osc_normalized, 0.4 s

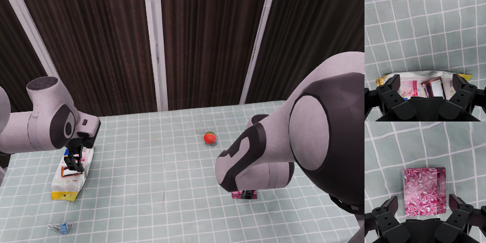R 396 -256 25, -1 0 -100, -99 11 0, 80. L 480 278 103, 0 0 -100, -100 10 0, 85. Camera 9 -36 809, 66 -2 -75, -4 -100 -1

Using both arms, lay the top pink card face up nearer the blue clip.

[0.000, -0.001, -0.001, 0.000, 0.000, 0.000, -0.89, -0.007, 0.000, 0.008, 0.000, 0.000, 0.000, -1.00]
